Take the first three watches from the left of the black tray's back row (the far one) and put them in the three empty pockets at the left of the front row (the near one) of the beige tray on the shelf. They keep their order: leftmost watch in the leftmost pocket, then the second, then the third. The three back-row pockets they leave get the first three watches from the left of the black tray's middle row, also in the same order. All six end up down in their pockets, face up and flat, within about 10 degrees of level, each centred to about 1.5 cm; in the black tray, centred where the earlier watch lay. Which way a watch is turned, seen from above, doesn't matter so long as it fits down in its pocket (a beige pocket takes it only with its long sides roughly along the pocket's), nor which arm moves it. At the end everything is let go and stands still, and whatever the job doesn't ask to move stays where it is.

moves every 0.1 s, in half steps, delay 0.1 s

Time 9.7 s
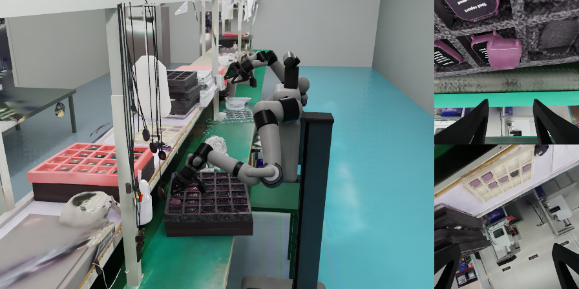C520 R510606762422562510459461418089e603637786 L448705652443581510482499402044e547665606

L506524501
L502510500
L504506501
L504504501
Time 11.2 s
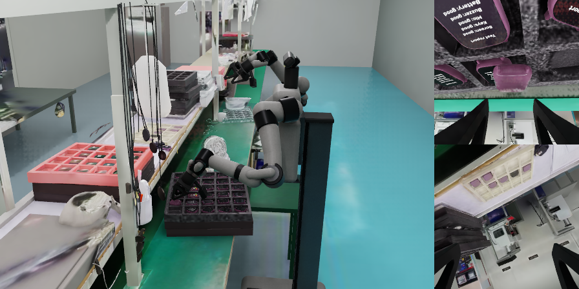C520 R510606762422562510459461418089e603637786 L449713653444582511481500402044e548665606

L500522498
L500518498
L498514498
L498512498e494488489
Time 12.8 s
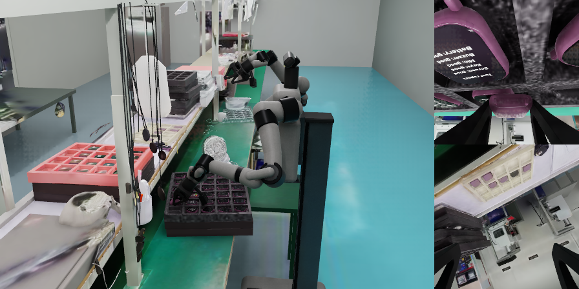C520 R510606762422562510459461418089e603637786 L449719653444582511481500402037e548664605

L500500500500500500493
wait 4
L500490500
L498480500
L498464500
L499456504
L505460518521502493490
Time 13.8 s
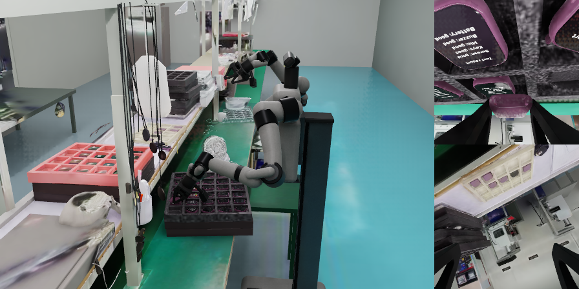C520 R510606762422562510459461418089e603637786 L450715653444582510482501402037e547664605

L512468531542504482490
L516474538553506476504
L519480548559506473500
L515476546561502473500
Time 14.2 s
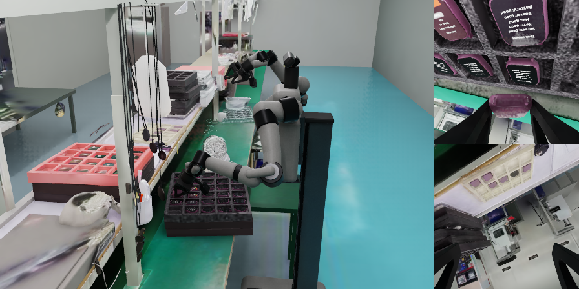C520 R510606762422562510459461418089e603637786 L453709659456582537482532407037e546663604

L512472543561500471490
L509470537559496471490
L507466535559494471504
L507466531559492471500
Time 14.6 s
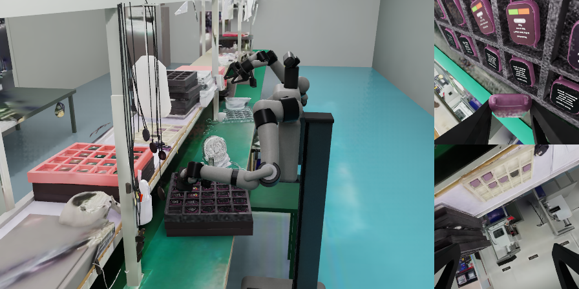C520 R510606762422562510459461418089e603637786 L456705667472567569495570429037e544664607

L504468530558490469500
L502470526556486468490
L499470524554484468490
L497476519550482467504
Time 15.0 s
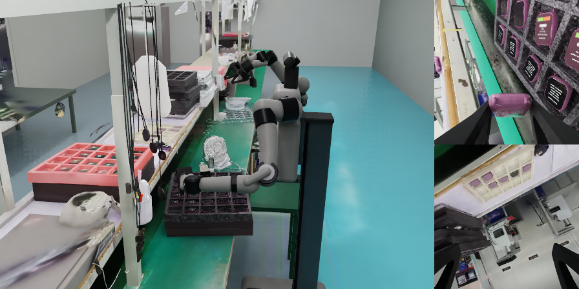C520 R510606762422562510459461418089e603637786 L457698672477540589518591464037e543665609

L494482515548480465500
L495488509545476463500
L497494505544472457490
L498502502542472456490
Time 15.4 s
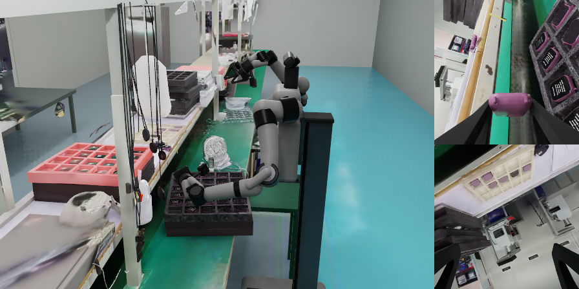C520 R510606762422562510459461418089e603637786 L455694674468513594545589502037e545666609

L499500504543474460504
L494504501538470458500
L492510501536466452500
L496512499534466453490
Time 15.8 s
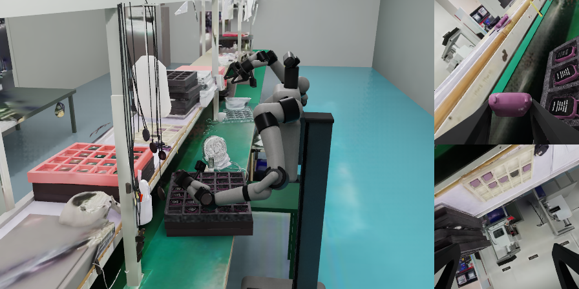C520 R510606762422562510459461418089e603637786 L452694673450500586565565538037e553669609

L500514498534468455490
L497522496530466453504
L497530496525466450500
L499532496523466450500
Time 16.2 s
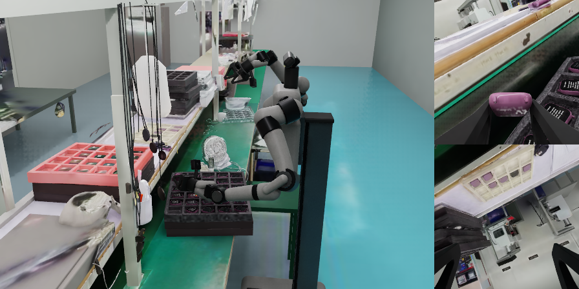C520 R510606762422562510459461418089e603637786 L450698672429504571568530567037e562671609

L501534496523466450490
L502534500516478467490
L503532504510490484504
L500524500505496495500
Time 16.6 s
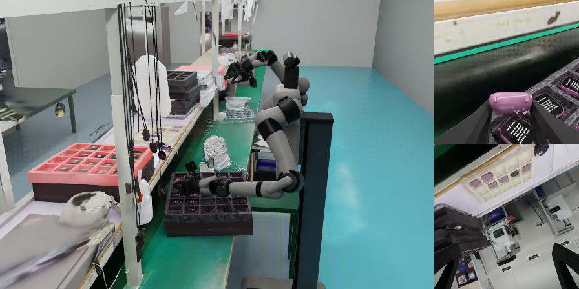C520 R510606762422562510459461418089e603637786 L450705671420517558559502581037e566673610

L500514500
L501504504502500500490
L501498506
L501496506500500500504
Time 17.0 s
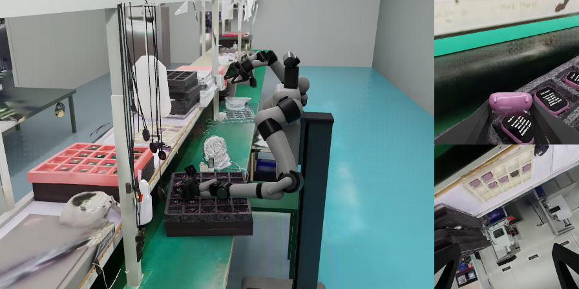C520 R510606762422562510459461418089e603637786 L450708670420518557558500582037e567674611

L501496504
L501496504
L501496504502500502490
L501498504
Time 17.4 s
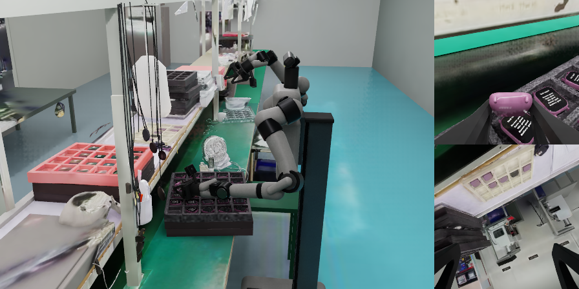C520 R510606762422562510459461418089e603637786 L450708670420519557558500582037e567674612

L500500502500500500504
hold
hold
L500498500500500500490
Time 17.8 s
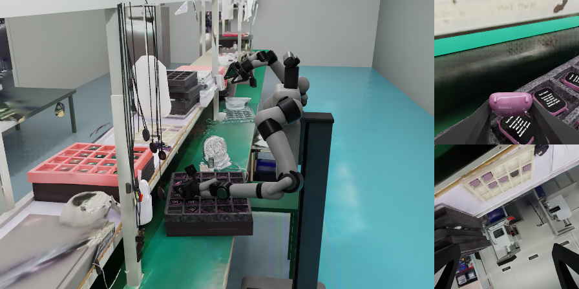C520 R510606762422562510459461418089e603637786 L450708671420518557558500582037e567674612

L503506506
L507512509500500500504
L510518511
L507520505
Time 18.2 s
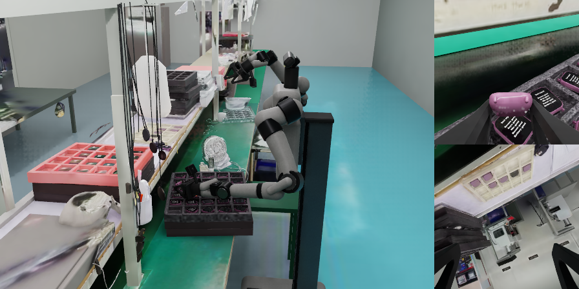C520 R510606762422562510459461418089e603637786 L451709672420518557558500581037e567675612

L503518504500498500490
L500514502
L500508500500500500517
L500502498500500500517
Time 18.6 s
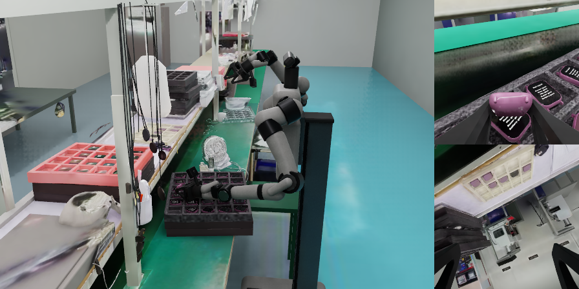C520 R510606762422562510459461418089e603637786 L452712673420518557558500582039e567675614

L500500498500500500512
hold
hold
hold
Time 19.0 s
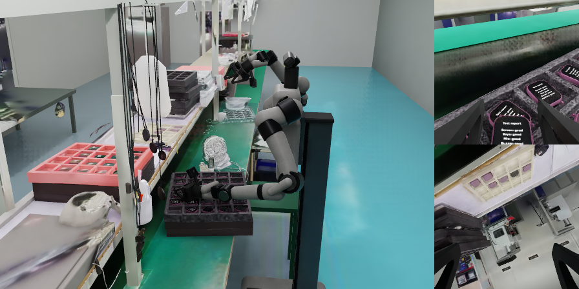C520 R510606762422562510459461418089e603637786 L452712673420518557558500582052e567675614

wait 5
L500486500
L500470500
L498452500500500502500
L498446498499500504500
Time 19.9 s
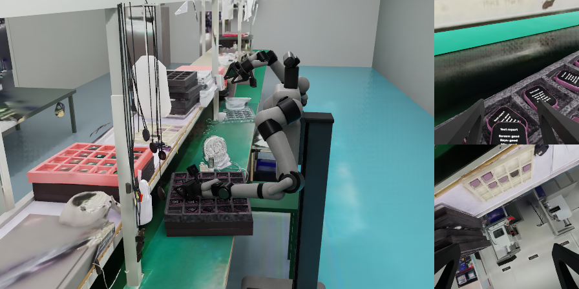C520 R510606762422562510459461418089e603637786 L452708674420518558559500581052e567675613

L501454504483510525500
L501464506468520545500
L501472508463524552500
L500466514465522551500
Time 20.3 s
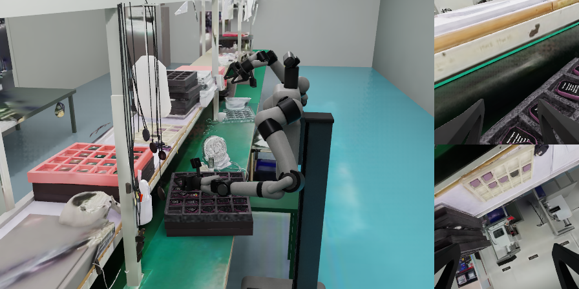C520 R510606762422562510459461418089e603637786 L452699674422509562562525574052e566673610

L502468516465526550500
L504476516463528550500
L504480514462528548500
L506478513464528546500
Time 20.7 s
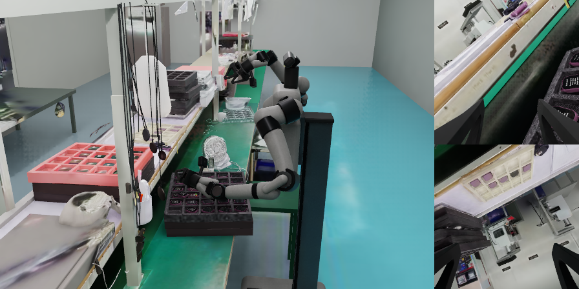C520 R510606762422562510459461418089e603637786 L454694678435500576558564550052e561671608

L505480509462526546500
L503486506460526546500
L505492507458528544500
L505494505456530545500
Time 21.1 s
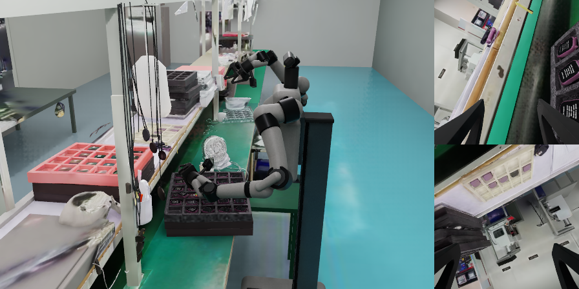C520 R510606762422562510459461418089e603637786 L457692681452505587540590517052e554668607

L505496503456530543500
L502500502455528541500
L502502500453526539500
L502504498453526539500
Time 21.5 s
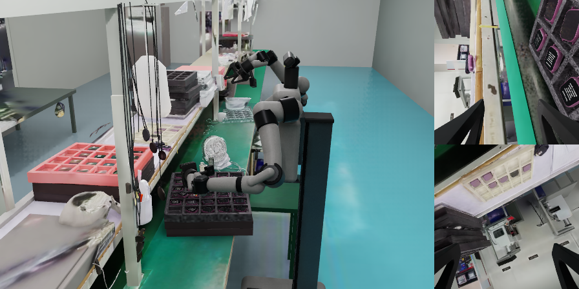C520 R510606762422562510459461418089e603637786 L459693682467523592512597480052e547664606

L501504496451528539500
L499506492449526538500
L499508490447524536500
L500516488444522534500
